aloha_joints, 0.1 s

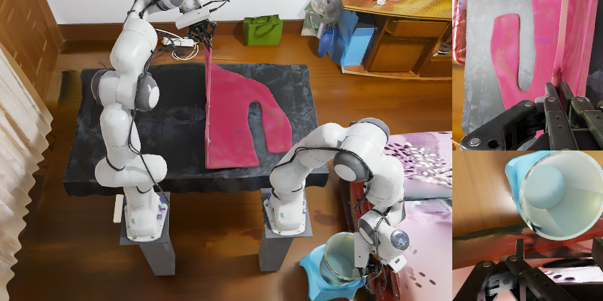R joints -133 18 3 -149 18 163 -49, -260 -622 1, 11 -2 -99, 98 -16 11, 70. L joints 4 8 -26 -81 -22 84 -25, 494 7 494, -24 -37 -90, -6 93 -37, 9. Camera -720 10 1599, 54 -4 -84, -5 -100 1
[0.065, 0.145, -0.447, -1.421, -0.378, 1.469, -0.441, 0.10, -2.319, 0.308, 0.054, -2.608, 0.310, 2.847, -0.847, 0.79]

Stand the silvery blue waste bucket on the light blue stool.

[0.075, 0.111, -0.442, -1.445, -0.373, 1.437, -0.412, 0.00, -2.322, 0.310, 0.057, -2.607, 0.314, 2.850, -0.851, 0.79]
